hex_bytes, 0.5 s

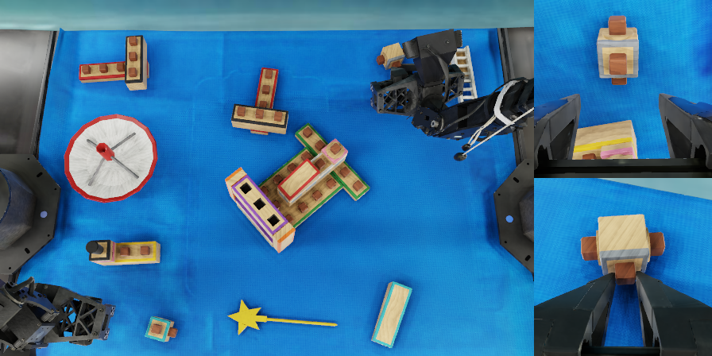R 226 772 446, -18 58 80, 98 -1 22, 13. L -293 718 17, 0 100 0, -99 0 16, 54. Camera 791, -2 95 30, 100 2 0

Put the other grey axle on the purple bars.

8027FD8027FE7FE7F7FFF8177FC90281A7FE7F8379
